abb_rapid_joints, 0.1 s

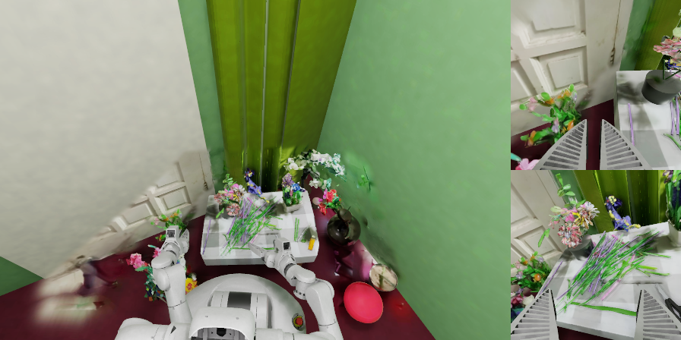R joints -74 -23 2 -140 55 -61 -14, 453 -79 156, 66 46 -59, 31 -89 -34, 119. L joints 66 -20 -7 -140 51 67 -43, 495 297 141, 74 7 -67, 9 -100 0, 17. Camera -58 -68 1353, 62 3 -79, 5 -100 1
T_ROB_R: MoveAbsJ [-73.8,-23.0,2.1,-140.3,54.9,-60.7,-13.9], vmax, fine, tool0;
T_ROB_R: g_MoveTo 118.5;
T_ROB_L: MoveAbsJ [66.1,-19.9,-7.1,-140.2,50.7,67.1,-42.5], vmax, fine, tool0;
T_ROB_L: g_MoveTo 17.4;

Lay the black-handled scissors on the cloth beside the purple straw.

T_ROB_R: MoveAbsJ [-64.2,-34.9,-5.7,-131.1,52.3,-58.4,-8.8], vmax, fine, tool0;
T_ROB_L: g_MoveTo 18.5;
